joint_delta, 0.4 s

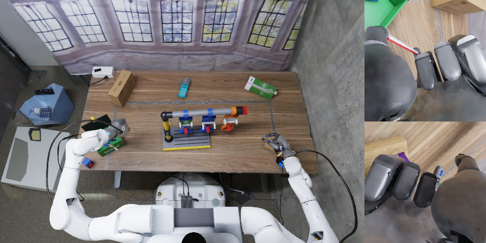R joints -105 -55 30 -119 32 -24 2, 450 -415 121, 43 68 -60, -48 73 48, 28, tips -52 -142 238, -50 -180 238, -21 -141 139, -5 -146 136, 10 -155 126. L joints 68 68 -22 -109 73 -61 -14, 476 410 187, 42 49 -76, 67 -74 -11, 53, tips -52 132 230, -52 199 230, -19 148 133, 3 148 132, 18 157 122. Camera -38 34 1387, 43 1 -90, -1 -100 -2

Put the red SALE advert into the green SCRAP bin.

R469475512510431532502499 L534463447554529517513457i500500500
